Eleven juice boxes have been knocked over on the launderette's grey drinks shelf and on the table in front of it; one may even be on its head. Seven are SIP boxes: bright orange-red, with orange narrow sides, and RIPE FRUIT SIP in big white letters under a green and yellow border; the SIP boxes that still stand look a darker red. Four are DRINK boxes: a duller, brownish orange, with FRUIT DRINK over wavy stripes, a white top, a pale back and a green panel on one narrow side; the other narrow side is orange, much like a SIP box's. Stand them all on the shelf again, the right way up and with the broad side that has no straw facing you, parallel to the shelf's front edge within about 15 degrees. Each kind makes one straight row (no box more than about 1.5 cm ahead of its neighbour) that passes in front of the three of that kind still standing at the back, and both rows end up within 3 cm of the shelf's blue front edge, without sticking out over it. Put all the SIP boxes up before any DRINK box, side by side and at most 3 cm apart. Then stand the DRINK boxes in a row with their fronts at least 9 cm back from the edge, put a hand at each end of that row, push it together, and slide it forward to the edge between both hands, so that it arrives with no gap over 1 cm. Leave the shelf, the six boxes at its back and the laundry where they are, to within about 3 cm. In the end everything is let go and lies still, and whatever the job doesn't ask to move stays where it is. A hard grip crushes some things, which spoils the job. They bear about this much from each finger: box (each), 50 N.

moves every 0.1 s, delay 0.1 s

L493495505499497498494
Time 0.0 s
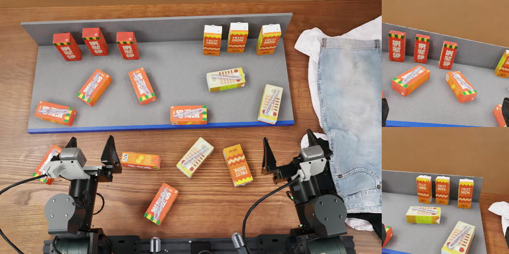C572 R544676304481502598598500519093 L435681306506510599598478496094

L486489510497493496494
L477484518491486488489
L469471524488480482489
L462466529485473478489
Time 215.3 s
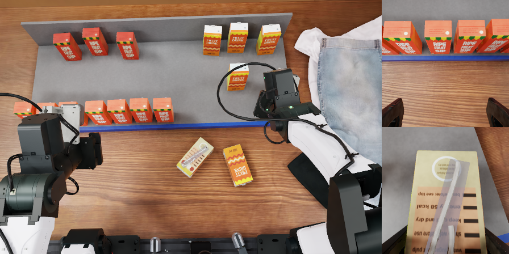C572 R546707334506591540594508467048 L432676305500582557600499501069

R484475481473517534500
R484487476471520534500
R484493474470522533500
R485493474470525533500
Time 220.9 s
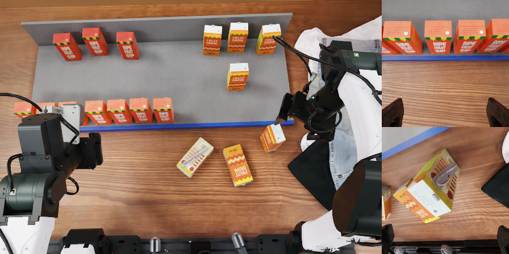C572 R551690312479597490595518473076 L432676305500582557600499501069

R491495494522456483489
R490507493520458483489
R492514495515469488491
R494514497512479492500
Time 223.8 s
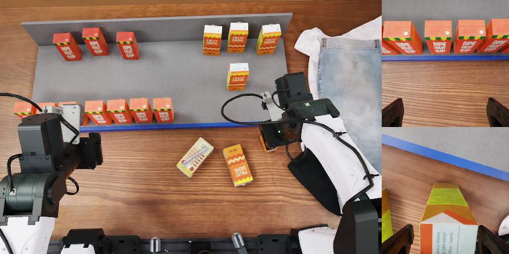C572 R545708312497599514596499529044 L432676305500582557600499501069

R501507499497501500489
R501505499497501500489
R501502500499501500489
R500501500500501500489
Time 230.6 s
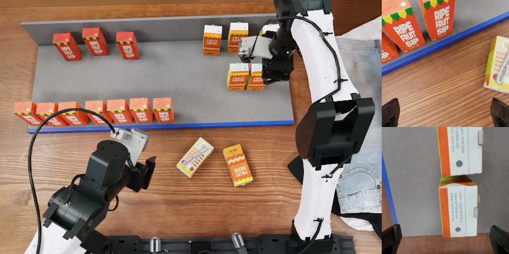C572 R541689347488599505522497598068 L472696298536572559585500448075

R517460458514553502500 L557549485501517500500
R518474453513554505500 L541538489500512500500
R519486451512554508500 L527528491500508501500
R520494451511554511500 L512515495
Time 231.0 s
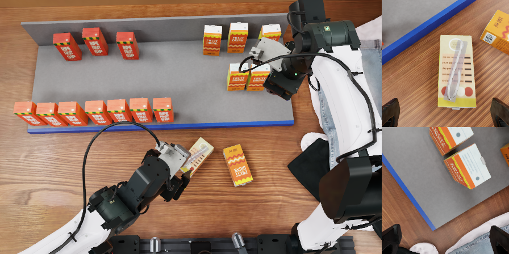C572 R545681333491596528566485574068 L488707295546571554576500434075

R520496451512554514500 L503510496
R520496453513552516500 L498507497
R520496454514551518500 L498506498
R520495453513545517500 L498506498
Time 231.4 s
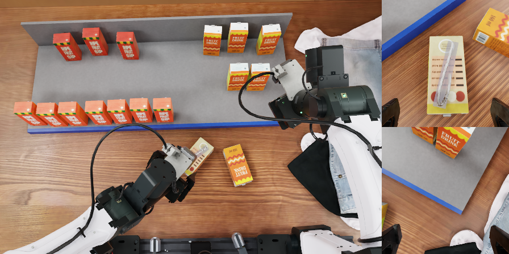C572 R548679320493589544592489537068 L488708295546571553575501434075

R521494450513540517500 L498505498
R518494459509528511500 L499503498
R515495469506518505500
R510501482501510501500
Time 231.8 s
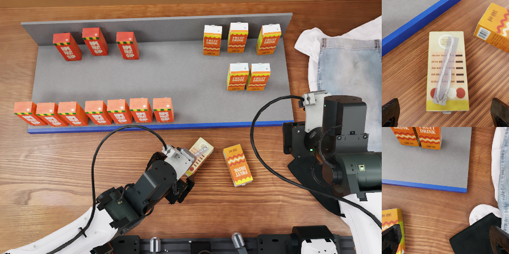C572 R552675306496582557600499508068 L488709294545571553576501434075

R508505490499506500500
R506505495499505499500
R505506496499504499500
R505505496499504499500
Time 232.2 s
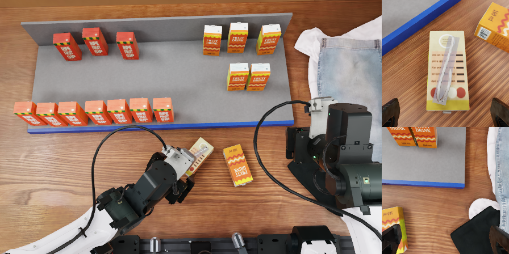C572 R553675305497582557600500505068 L488709294545571553576501435075

R505505496499503499500
R504504497
R503502498
R502501499
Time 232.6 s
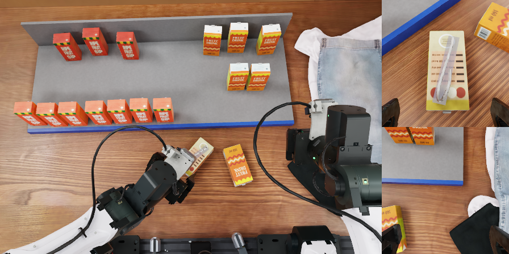C572 R554676304499583556600500503068 L488709294545571553576501435075

hold
hold
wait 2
L500503501499500500500
L500507501499500501500
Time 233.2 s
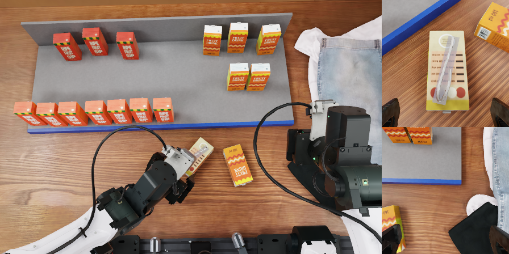C572 R554677304499583556600499502068 L488709295545571553576501435075

L503516505498499501500
L506523510
L509528513
L509530513
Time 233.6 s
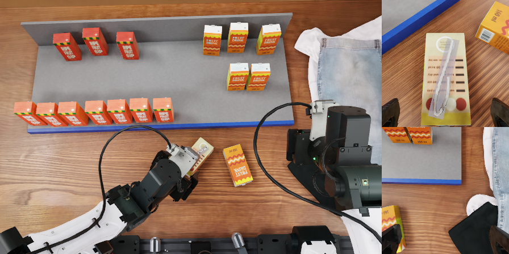C572 R554677304499583556600499502068 L491715297546571554576501435075

L508525511
L507519511499500500500
L507509511
L506504510
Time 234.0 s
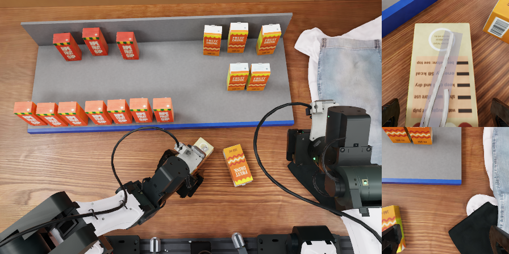C572 R554677304499583556600499502068 L493723300544572553576501435075

L505499509501500499494
L505495509502500498494
L505494509502500498489
L504495508501500498489
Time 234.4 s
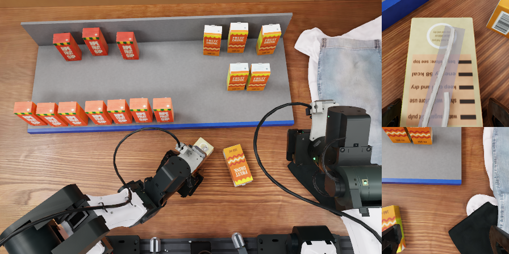C572 R554677304499583556600499502068 L494724300544572553576501435064

L504495507501500499489
L504495507501500499489
L504495507501500499489
L503496505501500499489
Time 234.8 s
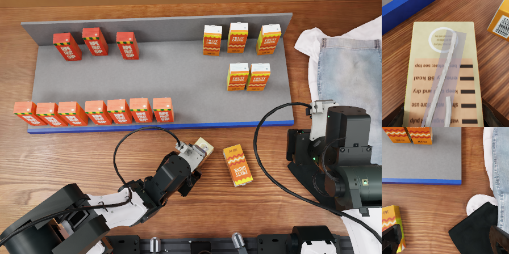C572 R554677304499583556600499502068 L494724301544572554576501436049

L502498503500501499489
L502498502500501500489
L502498501500501500494
L502498501500500499494
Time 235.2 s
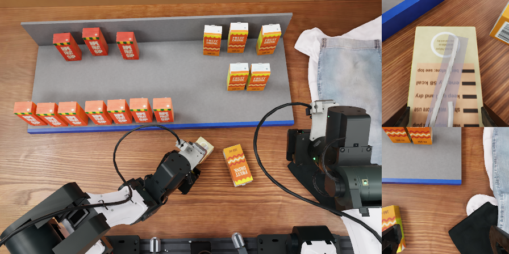C572 R554677304499583556600499502068 L494723302544572553576501435045

L502498500500500499489
L502499500500500499494
L501499500500500499489
L501499500500500499494
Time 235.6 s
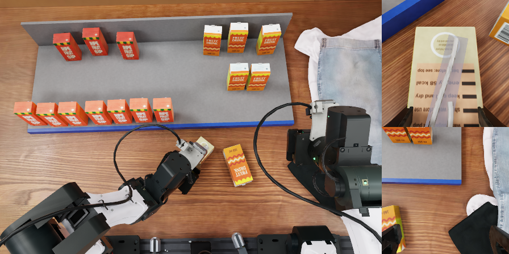C572 R554677304499583556600499502068 L494723302545572553576501435043

L501499500500500499494
L501499500500500500494
L501499500500500500504
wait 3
L502493502501500499500
L503487503502500497500
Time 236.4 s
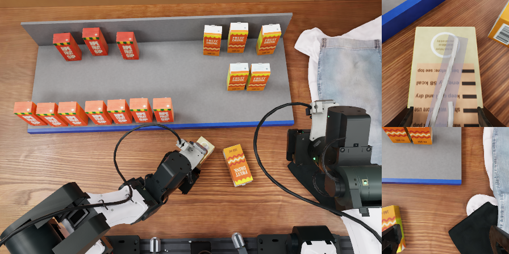C572 R554677304499583556600499502068 L495723302545572553576501435043

L505477503500499496500
L507468502498499495500
L509461502489496493500
L511458502480493492500
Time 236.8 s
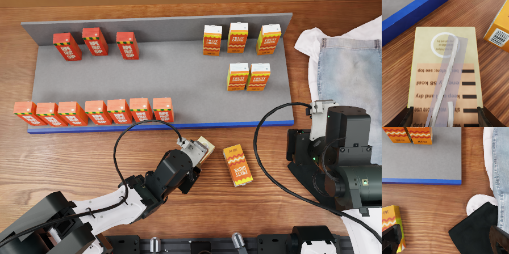C572 R554677304499583556600499502068 L495718301543577548576498435043

L512460498470489493500
L515462493464487493500
L517467486460485494500
L517476480457483497500
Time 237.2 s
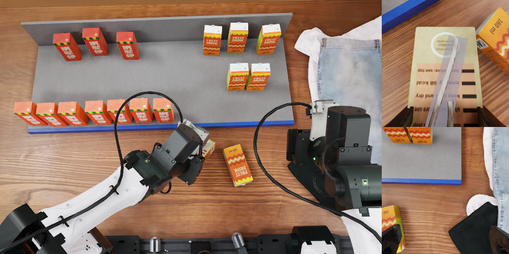C572 R554677304499583556600499502068 L496707299536591521584478450043

L516485474455482500500
L516487472454480502500
L516488472455478504500
L517489471456477506500
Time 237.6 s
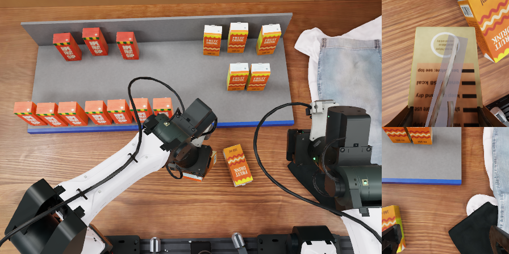C572 R554677304499583556600499502068 L498703289526594480593470481043

L516492470456477509500
L515494469456476511500
L512505473461478512500
L510514477465479513500
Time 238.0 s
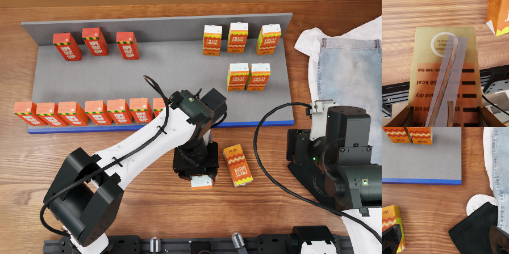C572 R554677304499583556600499502068 L501702280521582447598483512043

L506521485476485510500
L502523490484490506500
L500517494491493503500
L498514494493495502500
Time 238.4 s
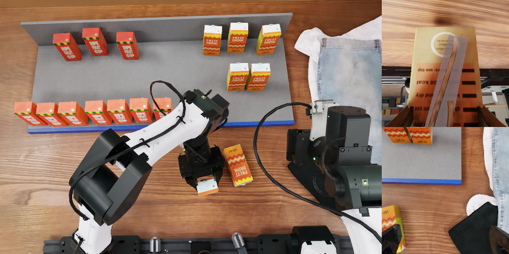C572 R554677304499583556600499502068 L503709279521575437597492523043

L496510491493496503500
L495508490492497503500
L494507490493497503500
L495506490493497502500
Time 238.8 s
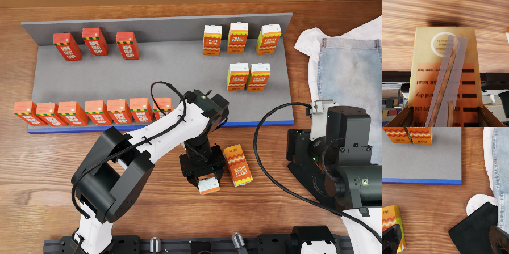C572 R554677304499583556600499502068 L503710279521575437597493524043

L494506490493497502500
L495506490493497502500
L496504493494498502500
L498502495496498501500
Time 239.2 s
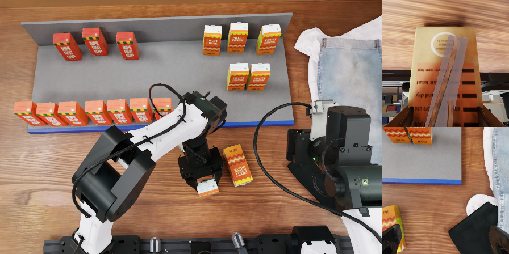C572 R554677304499583556600499502068 L502712277521572434596495526043

L498501497
L499500498
hold
hold
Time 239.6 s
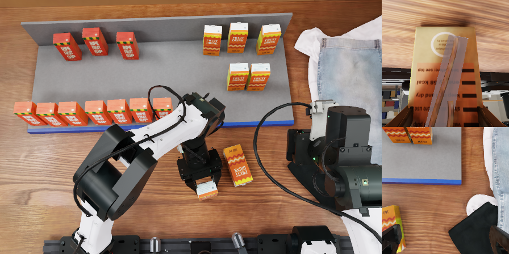C572 R554677304499583556600499502068 L502712276522571433596496527043

hold
L499504499499501502500
L498509498497501503500
L498511498497501504500
L498509498498501503500
L498509499499501503524
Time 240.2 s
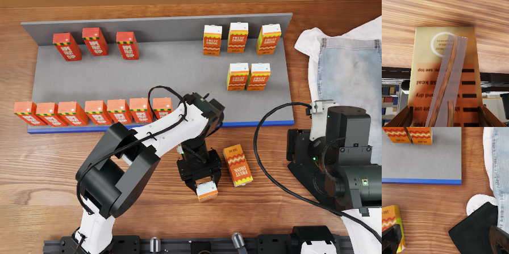C572 R554677304499583556600499502068 L501713276522569431596498529048

L497508499500502503524
L497507499500502503513
L498505500501502502500
L498504500501502502500
